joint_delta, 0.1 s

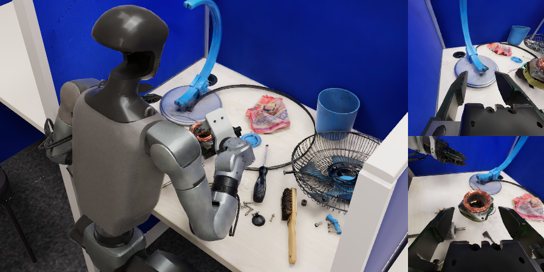R joints -16 -25 10 -32 2 33 58, 239 -20 112, 32 85 -41, 94 -32 9, 81. L joints 6 17 31 -30 -17 30 -40, 269 224 106, 92 -30 -26, -31 -95 2, 50. Camera -477 -667 992, 54 50 -67, 68 -73 0

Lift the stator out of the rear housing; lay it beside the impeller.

R495502500502498500498501 L495501503505502497501501
